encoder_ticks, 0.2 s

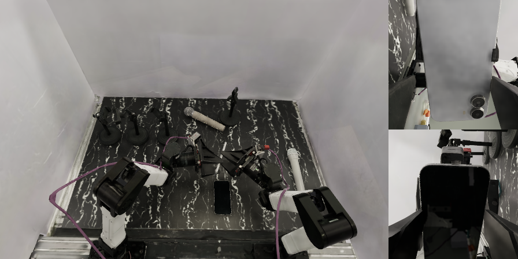R joints 16 91 20 71 -28 91, 318 -92 176, 70 71 -1, -1 0 -100, 71. L joints -33 112 49 62 49 -91, 285 -66 170, 12 -99 -1, 2 -1 100, 90. Camera -82 36 943, 57 -1 -82, 1 -100 2
2235,3079,2273,2859,1726,3086,71,1667,3327,2607,2751,2607,1018,90

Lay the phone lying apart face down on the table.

2235,3079,2273,2859,1726,3086,30,1668,3316,2600,2756,2604,1011,90
